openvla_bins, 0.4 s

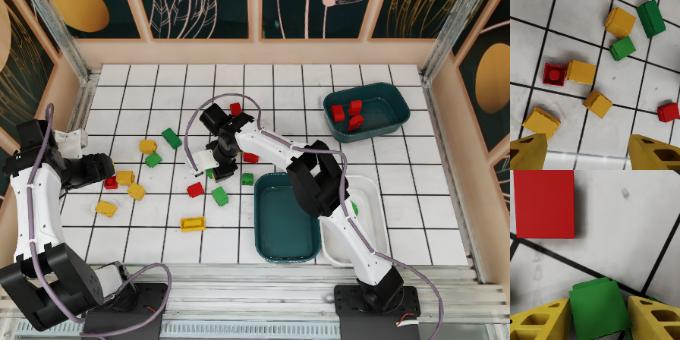R -121 1 1075, -39 44 81, -45 -86 24, 37. L -383 6 908, 15 2 99, 94 -30 -13, 53. Camera 964, -1 -48 -88

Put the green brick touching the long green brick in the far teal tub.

133 110 100 137 131 137 0 128 128 128 128 128 128 148
